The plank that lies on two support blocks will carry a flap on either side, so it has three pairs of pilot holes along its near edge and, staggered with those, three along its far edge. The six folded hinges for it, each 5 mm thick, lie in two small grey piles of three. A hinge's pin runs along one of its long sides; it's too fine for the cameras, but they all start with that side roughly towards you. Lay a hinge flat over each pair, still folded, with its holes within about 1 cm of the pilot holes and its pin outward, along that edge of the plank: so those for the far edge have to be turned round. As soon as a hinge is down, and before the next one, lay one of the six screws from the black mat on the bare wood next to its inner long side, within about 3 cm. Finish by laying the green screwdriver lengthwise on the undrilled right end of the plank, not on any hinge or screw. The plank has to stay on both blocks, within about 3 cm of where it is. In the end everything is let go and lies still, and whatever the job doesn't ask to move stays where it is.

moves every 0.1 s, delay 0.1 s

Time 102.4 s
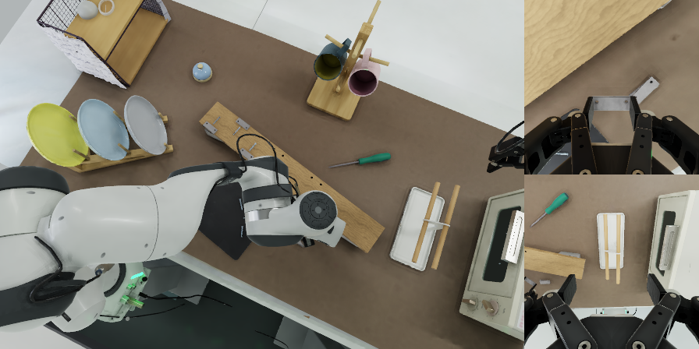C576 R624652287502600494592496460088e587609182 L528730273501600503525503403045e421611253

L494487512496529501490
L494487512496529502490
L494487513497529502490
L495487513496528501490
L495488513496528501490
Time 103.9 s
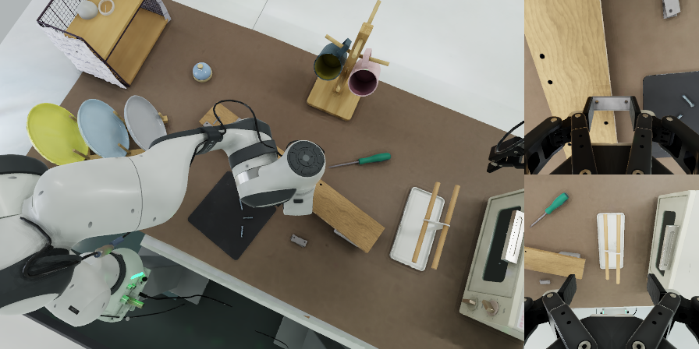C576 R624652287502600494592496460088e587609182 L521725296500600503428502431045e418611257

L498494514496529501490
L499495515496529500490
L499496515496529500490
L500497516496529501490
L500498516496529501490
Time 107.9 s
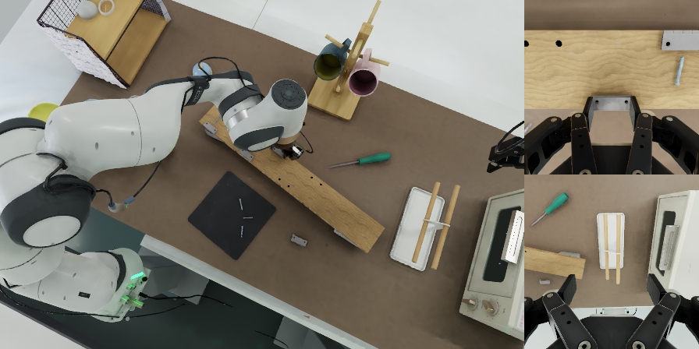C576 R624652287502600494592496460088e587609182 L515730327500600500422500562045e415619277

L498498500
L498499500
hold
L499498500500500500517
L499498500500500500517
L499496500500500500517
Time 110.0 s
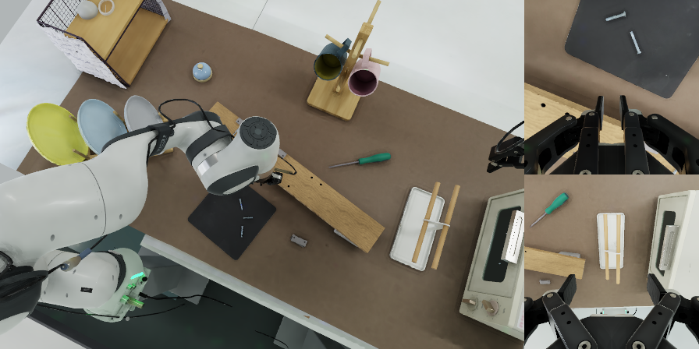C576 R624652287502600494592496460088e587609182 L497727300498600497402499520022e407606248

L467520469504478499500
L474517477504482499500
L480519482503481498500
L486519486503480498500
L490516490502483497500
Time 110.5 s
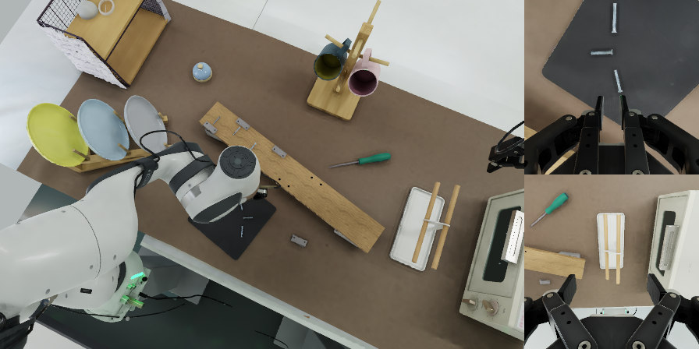C576 R624652287502600494592496460088e587609182 L488734290497600498400497499022e406605235

L493516492502484497500
L496515495502486497500
L497514497502487498500
L498513499501491498500
L499513501500494498500
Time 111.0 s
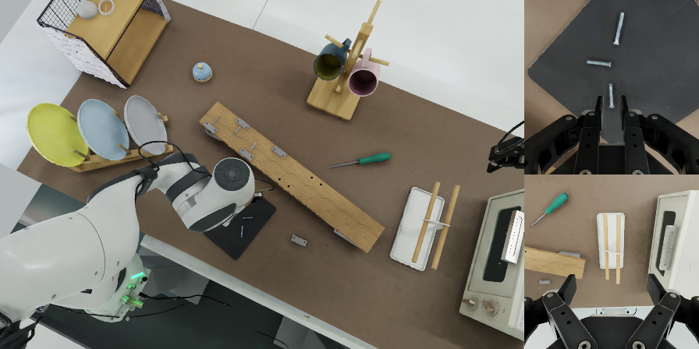C576 R624652287502600494592496460088e587609182 L485739287498600500402498481022e406605234

L500513502500497498500
L501514502500498498500
L502515501
L503514500
L503513500499498498500
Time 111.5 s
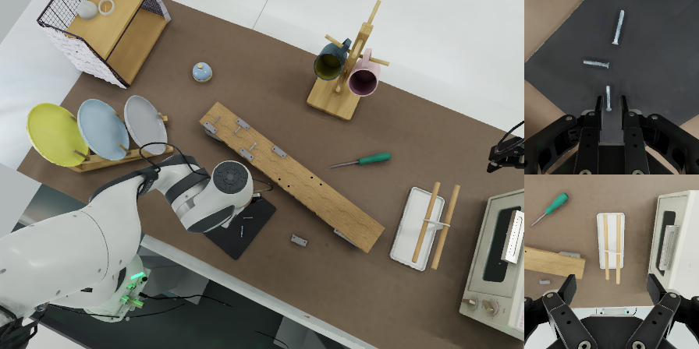C576 R624652287502600494592496460088e587609182 L484741287498600501402498480022e406605235

L503511501499498498500
L503509501499498498500
L503507501
L503506501
L503506501
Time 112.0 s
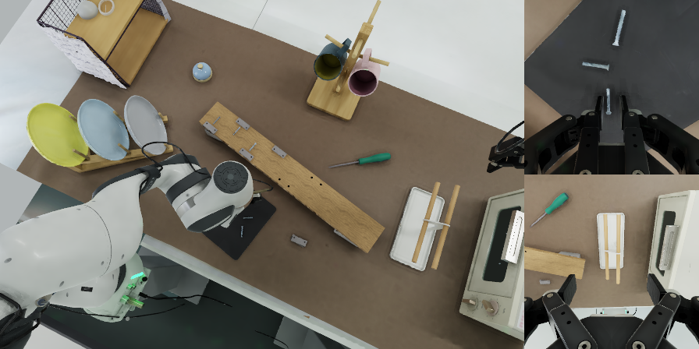C576 R624652287502600494592496460088e587609182 L484743287498600500402498480022e407605237

L503506501
L502506500
L501505500
L500503500
hold
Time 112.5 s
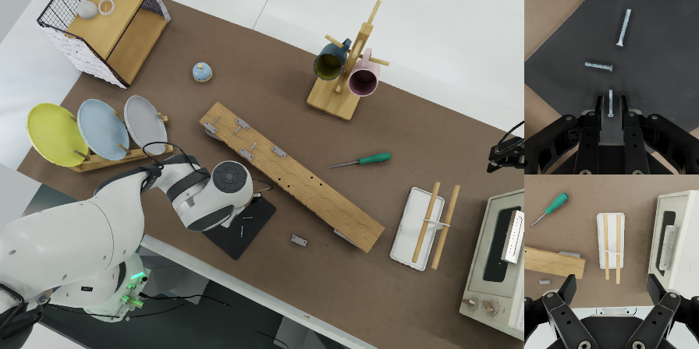C576 R624652287502600494592496460088e587609182 L485744288500600500402500479022e407605239

hold
hold
L500500500500500500478
L500499500500500500478
L500498500500500500479
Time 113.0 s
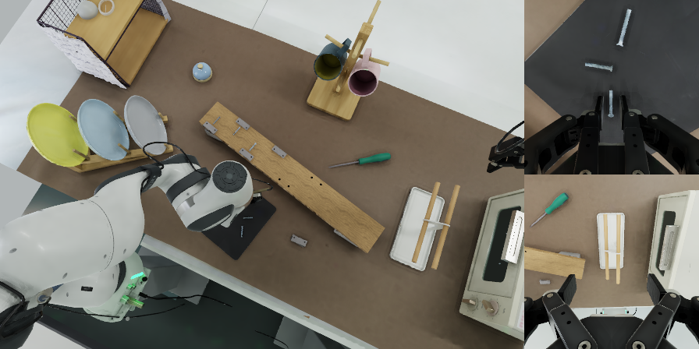C576 R624652287502600494592496460088e587609182 L485744288500600500402500479014e407605239

L499496500500500500494
L499489500500505500500
L499481500500510500500
L502468504500518500500
L505455509501523500498
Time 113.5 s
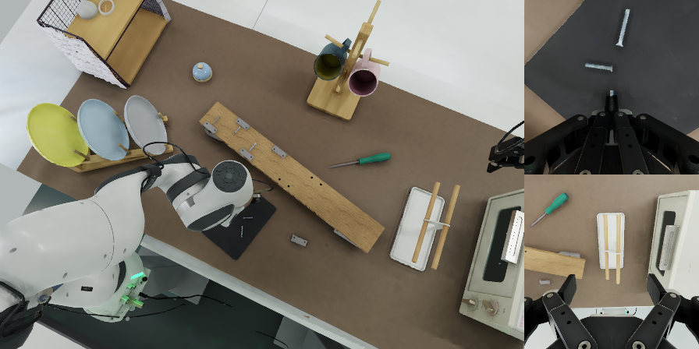C576 R624652287502600494592496460088e587609182 L486744288500600499401500483003e407605239

L514446520502527500498
L521441528502528500498
L526449532501526500498
L527460535501524501498
L527471535499522501498
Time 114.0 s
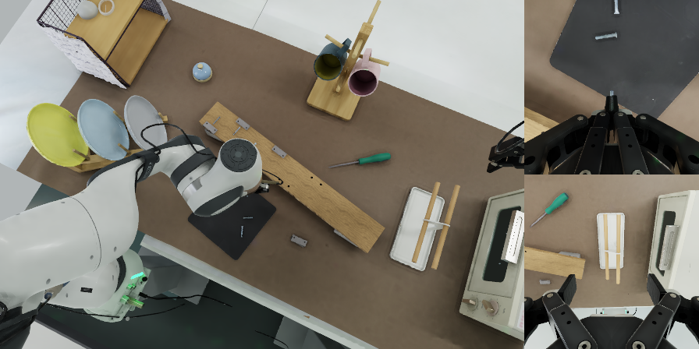C576 R624652287502600494592496460088e587609182 L492729297500600502401500513003e406605238

L522484525497516500498
L524491526495518500498
L526495529496521501498
L524495526496519501498
L525496525496521501498
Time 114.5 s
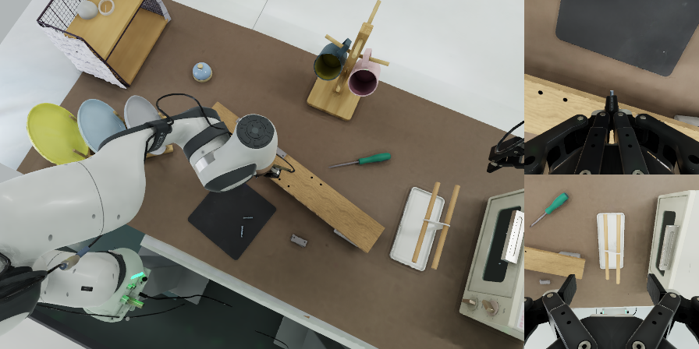C576 R624652287502600494592496460088e587609182 L499724309500600504406499534003e407606250

L523497524496522501498
L518497519497520501498
L516499516497518501498
L514500513498516501498
L512500511498515501498
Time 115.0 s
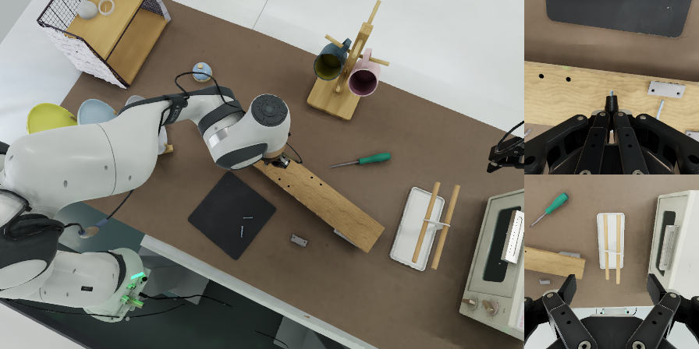C576 R624652287502600494592496460088e587609182 L506726318501600501415500553003e409610264

L509497506499511502498
L507499503499508502498
L505500501499506502498
L504501500500505502498
L503500500500504502498
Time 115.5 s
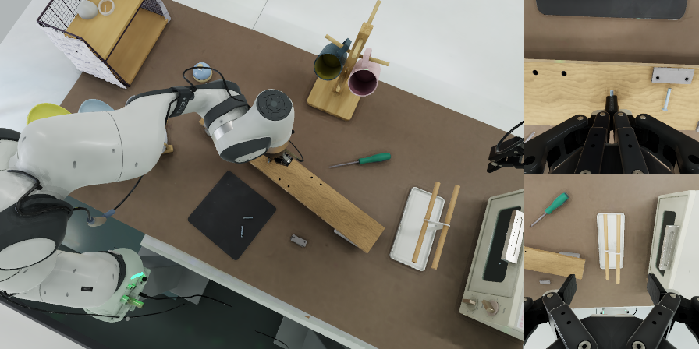C576 R624652287502600494592496460088e587609182 L508729320501600500420501560003e410613270

L503500501500504501498e500504508
L504501501500503501498e500504509
L505499500
L505498500
L504497499
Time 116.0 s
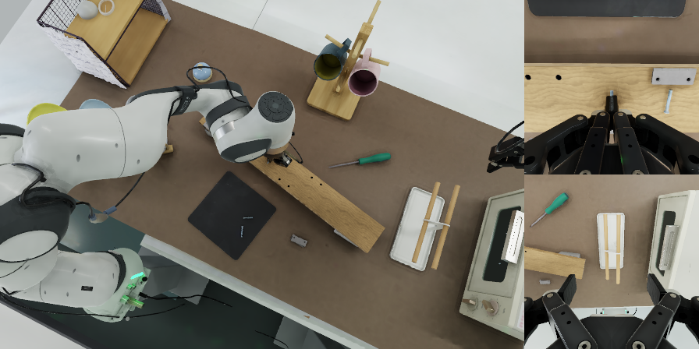C576 R624652287502600494592496460088e587609182 L508730321500600501421500562003e410614272

L504496498
L504496498
L504496498
L503496498
L502497499
L500497500
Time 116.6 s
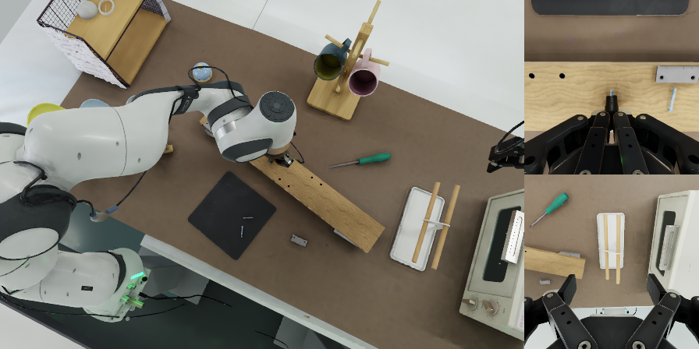C576 R624652287502600494592496460088e587609182 L509730320501600500422500562003e410615273

L499497500
L499498500
hold
hold
hold
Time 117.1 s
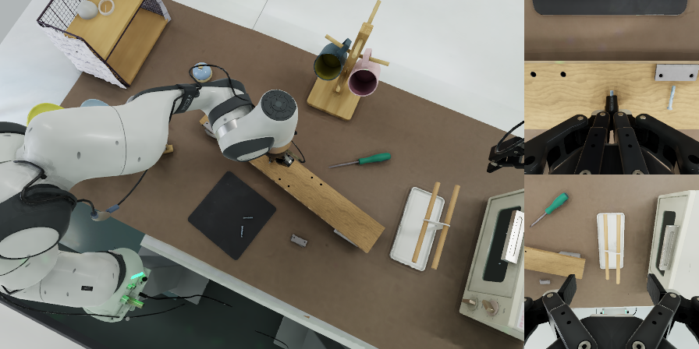C576 R624652287502600494592496460088e587609182 L509729320500600500422500562003e410615273

L499499500500500500520
L499499500500500500520
L499497500500500500520
L499495500500500500508
L500490497
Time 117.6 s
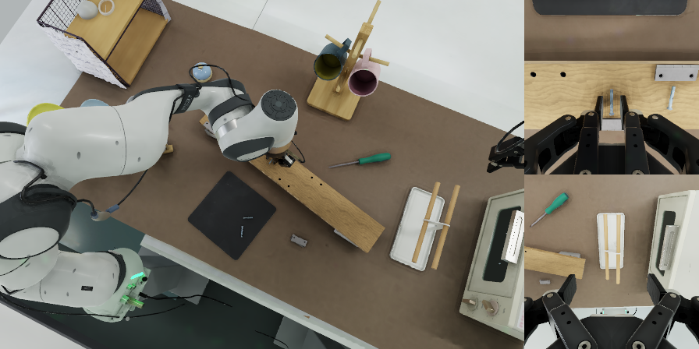C576 R624652287502600494592496460088e587609182 L509729320500600500422500562023e411615273

L501484494500498500500
L505482481500496500540
L507482470500494500540e497490482
L508484459500494500540e498489477
L508487453500494500527
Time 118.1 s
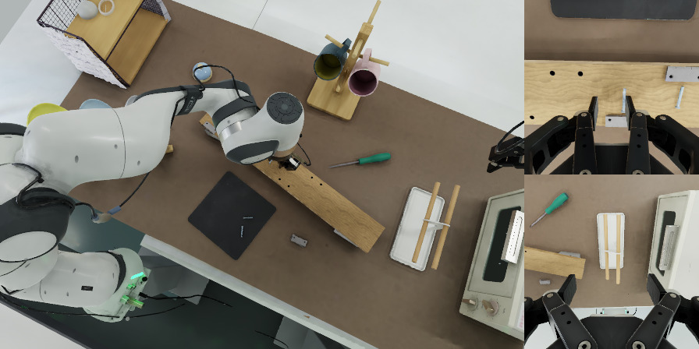C576 R624652287502600494592496460088e587609182 L514725314500600499420501559049e411614272

L504491458501494500513
L502496458501494501500
L503498457501494501500
L505499454501494500500
L507501452501494500500
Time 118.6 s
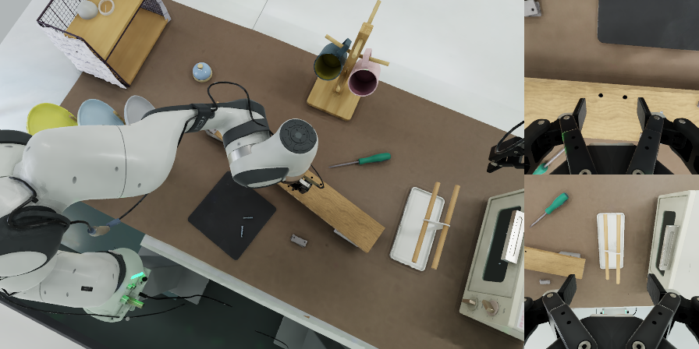C576 R624652287502600494592496460088e587609182 L518724300500600499417500555063e412613268

L507502452501494500500
L508504453502494500500
L509506454502495499500
L509509455502495499500
L510511457502495499500
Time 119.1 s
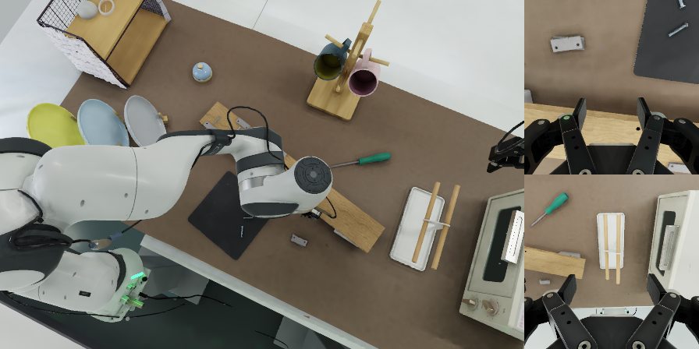C576 R624652287502600494592496460088e587609182 L524725281499600498413500550063e415612265

L510516459502495499500
L512521461502495498500
L510520471501496498500
L509525476500495498500
L508527482499495499500
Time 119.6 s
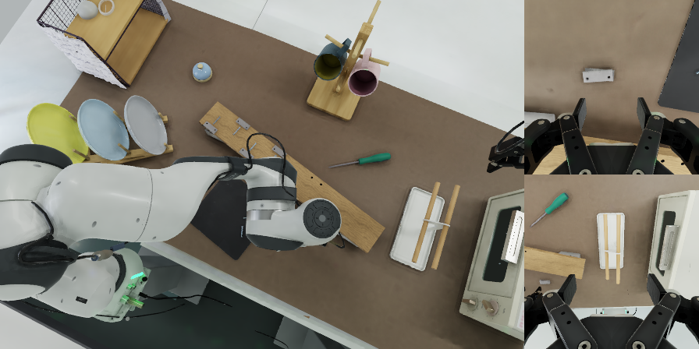C576 R624652287502600494592496460088e587609182 L527729265499600501411498545063e419613262

L507525488499496499500
L506526491499496499500
L506524494499497498500
L505522496499497498500
L504520497
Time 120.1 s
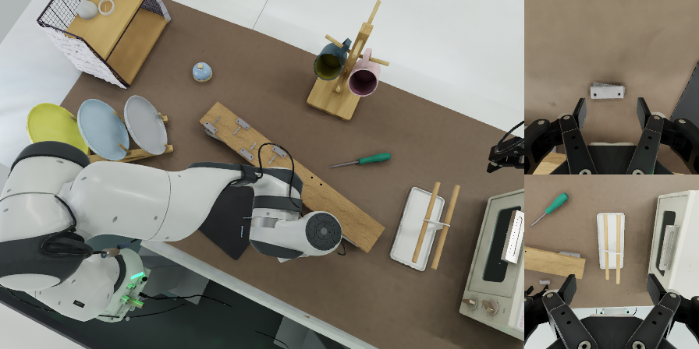C576 R624652287502600494592496460088e587609182 L529736261498600501408498540063e423616265

L503518498
L502516499
L502513499
L502513500
L502513500
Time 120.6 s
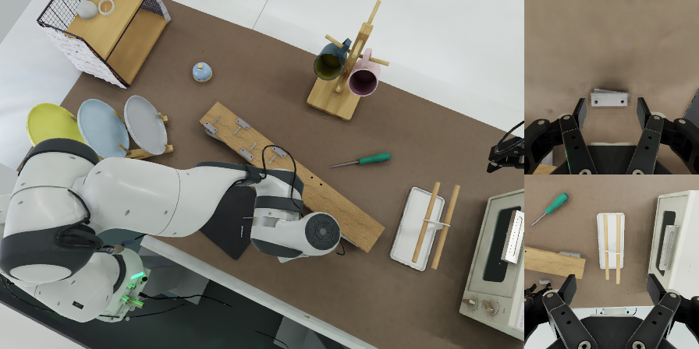C576 R624652287502600494592496460088e587609182 L529740260498600500408498539063e425618267

L502512500
L502510499
L502508499
L502506499
L502506500
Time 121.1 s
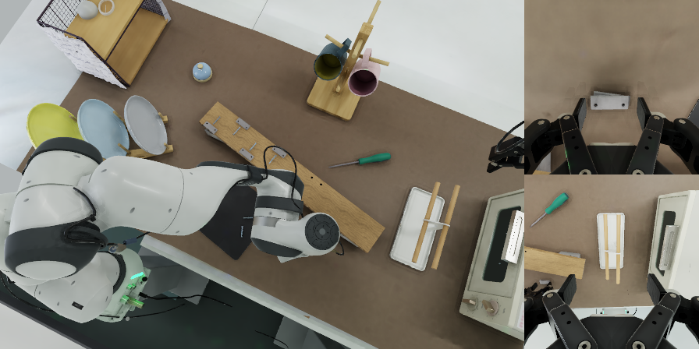C576 R624652287502600494592496460088e587609182 L529742260498600500408499539063e426619268

L501505500
L500504500
L499502500
L500500500
hold
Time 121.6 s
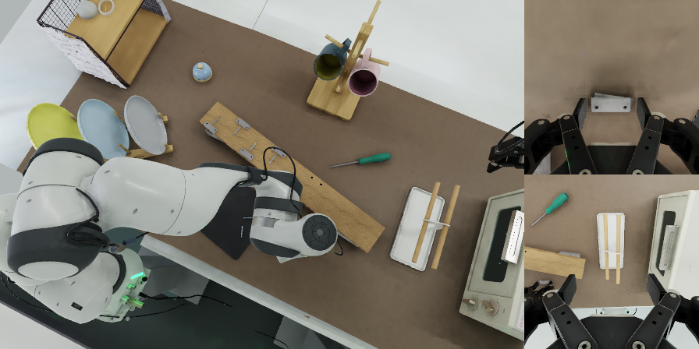C576 R624652287502600494592496460088e587609182 L530744260500600500408500539063e426619268

hold
hold
L500499500500500500460
L500499500500500500460
L500497500500500500460
L500496500500500500460
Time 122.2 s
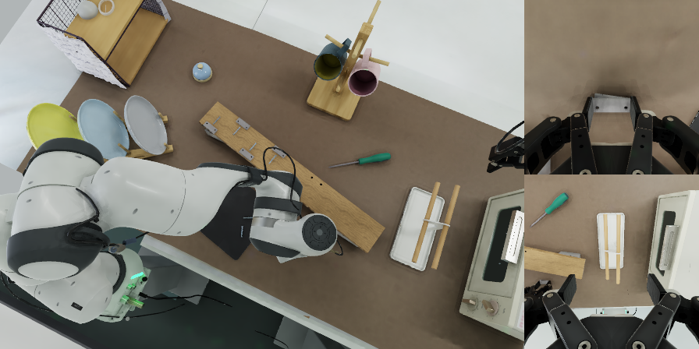C576 R624652287502600494592496460088e587609182 L530744260500600500408500539046e426619268

L500491500500500500460
L500485500500500500460
L499474504500502500460
L497464507500503500490
L490455519500506501490
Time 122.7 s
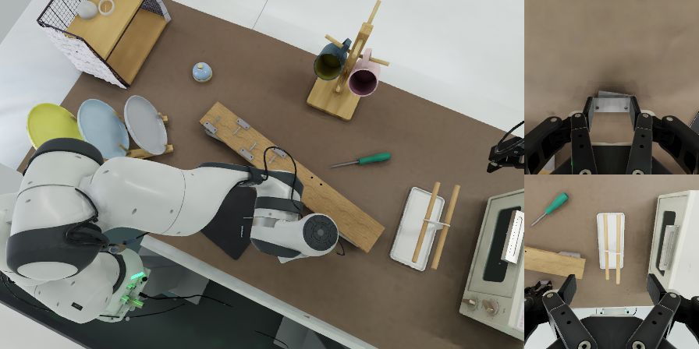C576 R624652287502600494592496460088e587609182 L531742260501600500408501539045e426618267

L484450530500508502490
L480454539501508502490
L477462543501508502490
L478471538500508502490
L478478537499508502490
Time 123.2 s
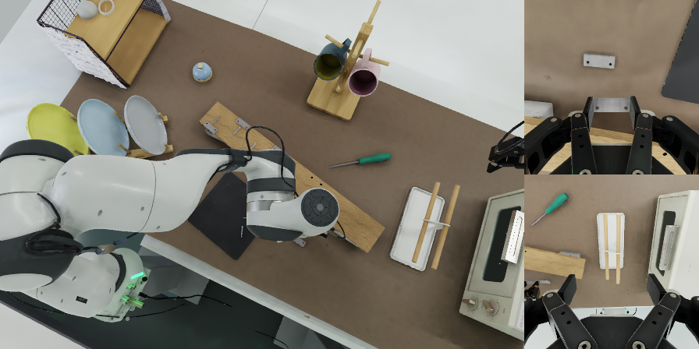C576 R624652287502600494592496460088e587609182 L528728275502600501411501546045e418614265

L478483537499508502490
L479486534498507502490
L479488536498508502490
L480490535498509502490
L484491525498507502490
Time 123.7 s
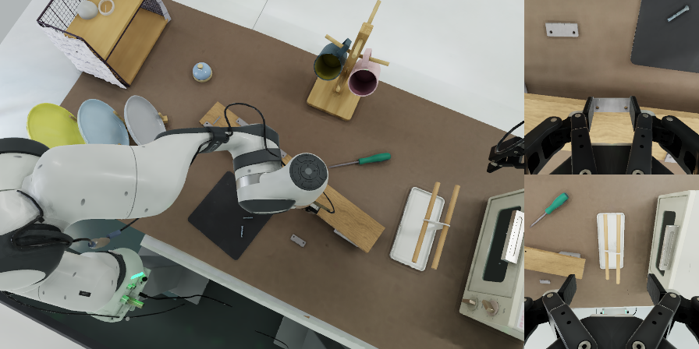C576 R624652287502600494592496460088e587609182 L523725289501600502415500552045e414612265

L485493522498507502490
L487496518498508502490
L489497514498508502490
L490500514498507502490
L491502513498506502490
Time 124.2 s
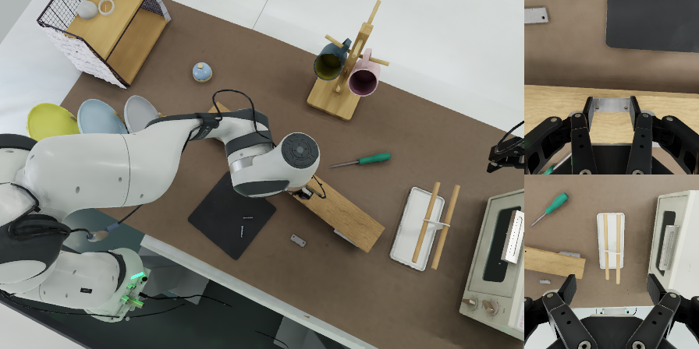C576 R624652287502600494592496460088e587609182 L519725298501600502418500558045e413612267

L492503511498506501490
L494505508498505501490
L496507505498504501490
L497510502498504501490
L498509501498504501490
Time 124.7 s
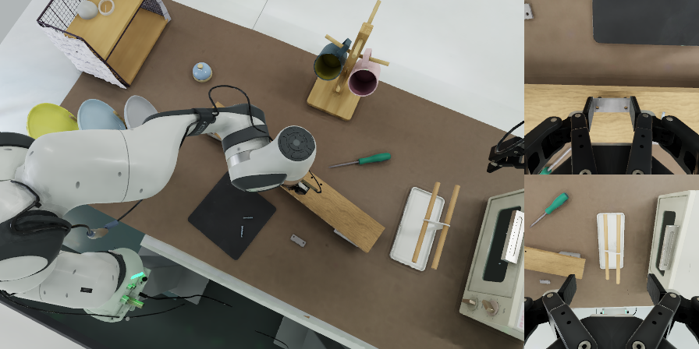C576 R624652287502600494592496460088e587609182 L518726301500600502420499560045e412613267

L499510500498503500490
L499510500498503500490
L500508499498503500490
L500507499498503500490
L500505499
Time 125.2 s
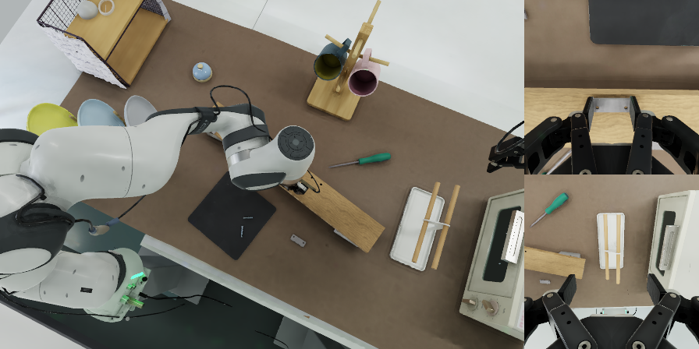C576 R624652287502600494592496460088e587609182 L517729302500600501420499561045e413613269

L500503499
L500502499
L500502499
L500502499
L500502499
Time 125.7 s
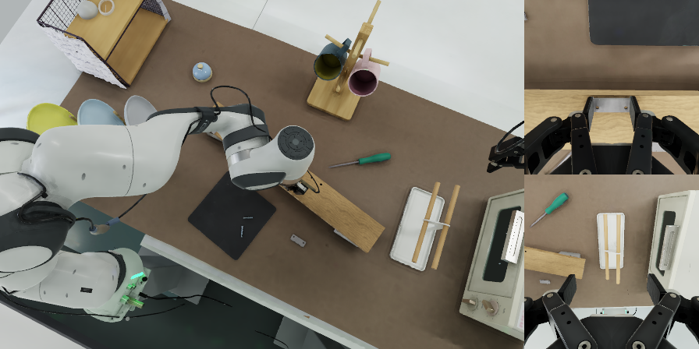C576 R624652287502600494592496460088e587609182 L517729302500600501421500561045e413614270

hold
hold
hold
hold
hold
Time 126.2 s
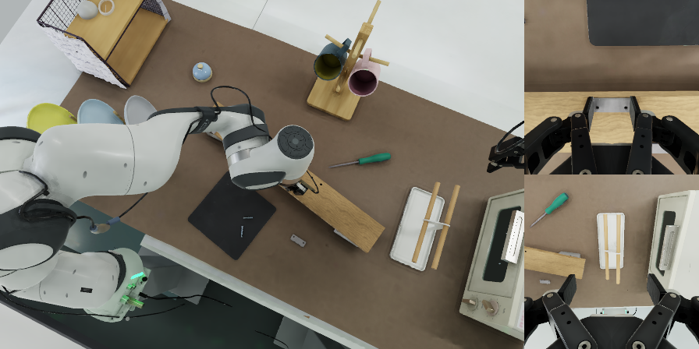C576 R624652287502600494592496460088e587609182 L517730302500600500422500563045e413614271

hold
L500498500500499500517
L500498500500499500517
L500496500500499500517
L500494500500499500514
L499489498500496500500
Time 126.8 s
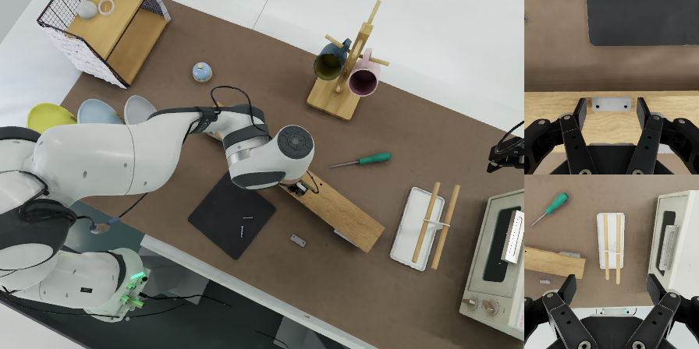C576 R624652287502600494592496460088e587609182 L517730302500600500422500563062e413614270

L497483497500493500500
L488481487500489501460
L478479479501485501460
L465481471503483502460
L455486467504482503477
